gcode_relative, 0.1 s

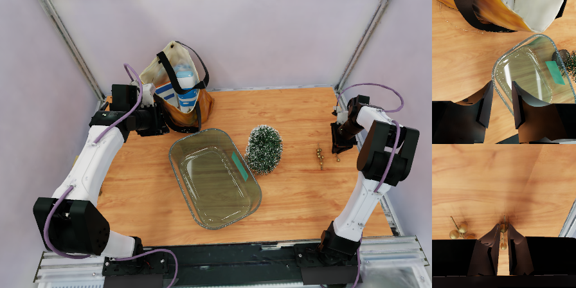R 384 -450 15, 22 0 -98, -6 -100 -1, 12. L 372 211 214, 61 -34 -71, -17 -94 30, 30. Camera -129 38 872, 55 0 -83, -4 -100 -2

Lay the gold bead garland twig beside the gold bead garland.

T1 G91 G1 X0.0 Y0.0 Z0.0 A0.0 B0.0 C0.0 S0.0
T2 G91 G1 X0.0 Y0.0 Z0.0 A0.0 B0.0 C0.0 S30.3
